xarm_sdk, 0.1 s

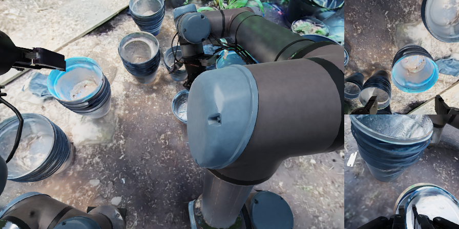R 418 -154 112, -61 -15 -78, -50 84 22, 13. L 376 246 442, 44 -6 -90, 16 99 1, 87. Camera 79 -12 789, 38 -3 -92, -12 -99 -2
right.set_servo_cartesian([418.0, -154.0, 112.1, 163.9, -36.0, -139.6])
right.set_gripper_position(128)
left.set_servo_cartesian([376.2, 246.3, 442.0, 179.3, 26.4, 170.2])
left.set_gripper_position(845)

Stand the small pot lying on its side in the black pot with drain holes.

right.set_servo_cartesian([419.2, -153.5, 116.5, 163.9, -36.3, -139.6])
right.set_gripper_position(124)
